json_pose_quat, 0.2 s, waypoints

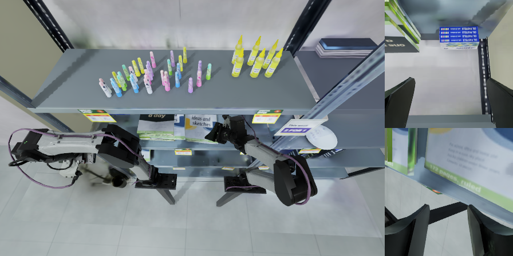R 230 -46 91, 51 65 -57, 19 -72 -66, 47. L 106 510 238, 49 3 -87, -3 100 2, 87. Camera -194 42 859, 53 1 -85, 4 -100 1
{"right": {"position": [0.230, -0.046, 0.091], "rotation": [0.371, -0.885, 0.010, -0.282], "gripper": 0.047}, "left": {"position": [0.106, 0.510, 0.238], "rotation": [0.252, -0.013, 0.968, 0.012], "gripper": 0.087}}

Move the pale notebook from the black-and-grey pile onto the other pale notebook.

{"right": {"position": [0.260, -0.007, 0.100], "rotation": [0.401, -0.853, 0.062, -0.328], "gripper": 0.046}, "left": {"position": [0.106, 0.509, 0.238]}}
